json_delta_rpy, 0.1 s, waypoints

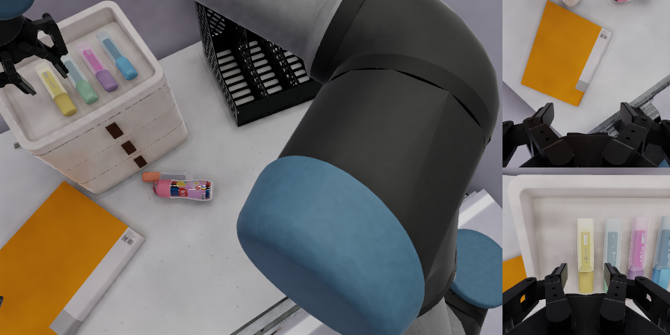R 614 120 298, 0 0 -100, 8 -100 0, 48. L 330 307 324, -2 1 -100, -65 -76 0, 85. Camera 152 7 744, 30 -20 -93, -53 -85 1

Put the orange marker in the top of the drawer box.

{"right": {"position": {"x": 0.3, "y": 0.1, "z": 3.5}, "rotation": {"roll": -0.1, "pitch": 0.1, "yaw": 0.5}}}
